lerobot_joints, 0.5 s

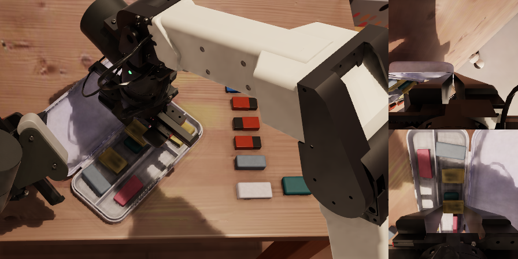R joints 39 125 93 -57 1 82, 318 -35 32, 1 0 -100, 67 74 1, 37. L joints -44 92 21 43 -22 34, 311 98 74, 84 -28 -46, 53 57 63, 2. Camera -22 4 696, 45 -16 -88, -6 -99 15
{"right_j1.pos": 39.4, "right_j2.pos": 124.8, "right_j3.pos": 93.4, "right_j4.pos": -57.3, "right_j5.pos": 1.3, "right_j6.pos": 82.2, "right_grip.pos": 42, "left_j1.pos": -44.1, "left_j2.pos": 92.2, "left_j3.pos": 21.3, "left_j4.pos": 42.6, "left_j5.pos": -22.4, "left_j6.pos": 33.8, "left_grip.pos": 2}

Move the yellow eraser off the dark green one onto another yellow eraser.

{"right_j1.pos": 39.5, "right_j2.pos": 123.6, "right_j3.pos": 95.6, "right_j4.pos": -61.1, "right_j5.pos": 1.3, "right_j6.pos": 82.2, "right_grip.pos": 32, "left_j1.pos": -44.1, "left_j2.pos": 92.2, "left_j3.pos": 21.3, "left_j4.pos": 42.6, "left_j5.pos": -22.4, "left_j6.pos": 33.8, "left_grip.pos": 0}
